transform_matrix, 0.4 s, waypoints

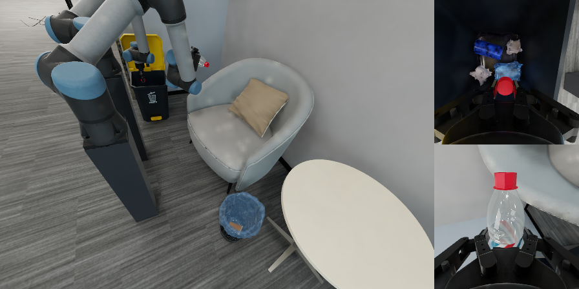R 525 287 780, 65 68 -35, -33 -16 -93, 62. L 180 782 423, 0 0 -100, -7 -100 0, 31. Camera 161 -823 1242, 33 59 -74, 92 -38 11
right matrix: 0.683 -0.330 0.652 0.525 -0.720 -0.157 0.675 0.287 -0.120 -0.931 -0.345 0.780; gripper: 0.062
left matrix: 0.997 -0.075 -0.004 0.180 -0.075 -0.997 -0.004 0.782 -0.004 0.005 -1.000 0.423; gripper: 0.031

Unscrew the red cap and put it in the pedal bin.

right matrix: 0.683 -0.330 0.652 0.525 -0.720 -0.157 0.676 0.288 -0.120 -0.931 -0.345 0.780; gripper: 0.023
left matrix: 0.997 -0.075 -0.002 0.159 -0.075 -0.997 -0.002 0.771 -0.002 0.002 -1.000 0.281; gripper: 0.000
